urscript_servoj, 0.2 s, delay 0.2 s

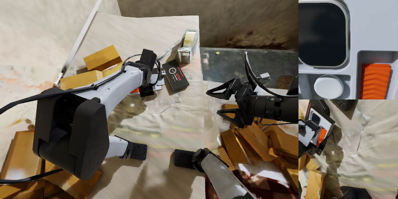R joints -33 74 69 -90 -41 -2, 208 -168 212, 30 59 -75, -44 -61 -66, 98. L joints -13 93 57 -35 -9 61, 343 115 55, 35 8 -93, -89 -29 -36, 92. Camera 64 19 565, 35 12 -93, 13 -99 -8
servoj([-0.5826, 1.2894, 1.1994, -1.5791, -0.7229, -0.0327]) # right
rq_move(1) # right
servoj([-0.2209, 1.6194, 0.9910, -0.6062, -0.1531, 1.0700]) # left
rq_move(17) # left

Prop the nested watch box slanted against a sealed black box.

rq_move(0) # right
servoj([-0.1749, 1.6007, 0.9404, -0.5077, -0.1384, 1.2375]) # left
rq_move(23) # left
